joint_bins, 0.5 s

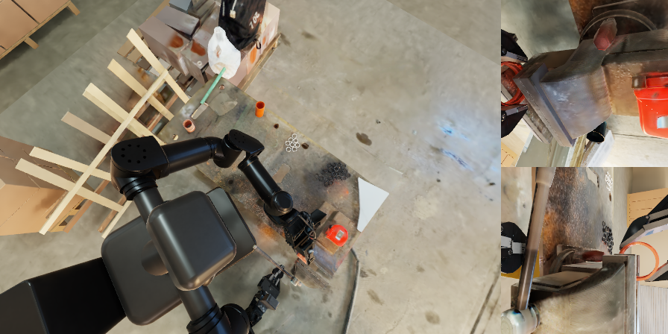R joints 63 -20 -10 -110 -16 -21 16, 192 -303 69, 88 28 -38, 30 -95 -2, 0. L joints -54 1 -85 -85 157 2 49, 297 -281 183, -11 -67 -73, 23 -73 64, 47. Camera 205 -24 1034, 12 19 -98, 85 -52 0

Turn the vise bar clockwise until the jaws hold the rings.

136 125 123 116 124 133 128 0 128 128 128 128 128 128 128 11
